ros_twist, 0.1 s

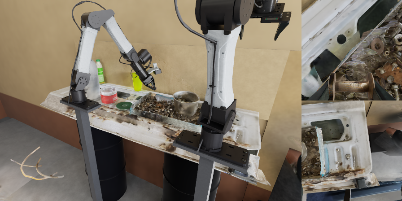R 270 -358 411, 49 -1 -87, -2 -100 0, 98. L 396 142 99, 44 -37 -82, -64 -76 0, 38. Camera -448 -387 440, 77 50 -40, 54 -84 0

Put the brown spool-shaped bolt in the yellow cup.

right_twist: {linear: {x: 0.000, y: 0.000, z: 0.000}, angular: {x: 0.00, y: 0.00, z: 0.00}}
right_gripper: {position: 0.098}
left_twist: {linear: {x: 0.069, y: 0.229, z: 0.074}, angular: {x: -0.07, y: -0.13, z: 0.84}}
left_gripper: {position: 0.027}
